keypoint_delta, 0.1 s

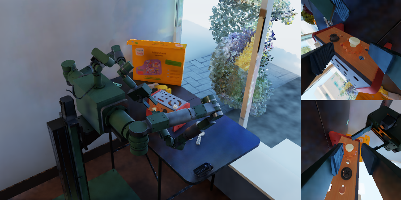R 25 1168 1546, -28 6 96, -20 -98 1, 35. L 8 1142 1620, 66 74 -9, -64 63 44, 68. Camera 1287, 0 56 83, 100 0 0

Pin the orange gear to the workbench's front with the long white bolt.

R500500500499496500501504500 L474478494501500501500499501
